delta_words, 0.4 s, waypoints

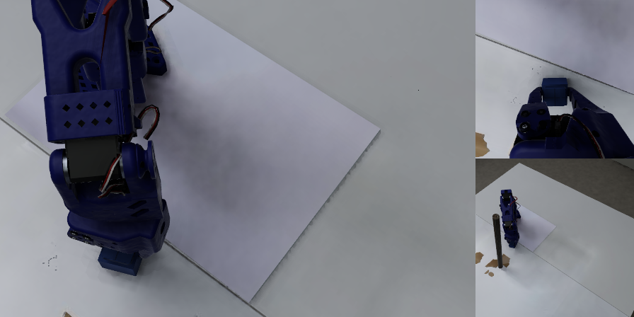R -96 511 177, 0 100 -1, 96 0 -27, 30. Camera 531, 0 89 45, 100 0 0

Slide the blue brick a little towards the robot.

R right 4 down 1 cw 1 open 27
